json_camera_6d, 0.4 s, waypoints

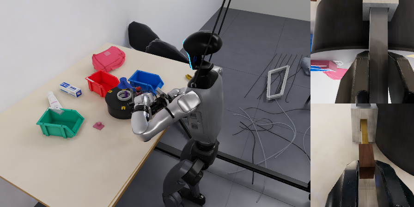R -30 33 1304, -83 47 -28, -53 -54 65, 12. L -99 13 1227, -38 18 91, -85 33 -42, 14. Camera 881, 0 -77 -64
{"right": {"position": [-0.030, 0.033, 1.304], "rotation": [-0.157, -0.695, -0.702, -0.529, -0.541, 0.654], "gripper": 0.012}, "left": {"position": [-0.099, 0.013, 1.227], "rotation": [0.377, 0.926, -0.026, -0.845, 0.332, -0.419], "gripper": 0.014}}

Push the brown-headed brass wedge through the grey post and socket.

{"right": {"position": [-0.049, 0.039, 1.294], "rotation": [-0.157, -0.694, -0.702, -0.527, -0.542, 0.654], "gripper": 0.000}, "left": {"position": [-0.099, 0.013, 1.227], "rotation": [0.375, 0.927, -0.026, -0.846, 0.330, -0.419], "gripper": 0.000}}
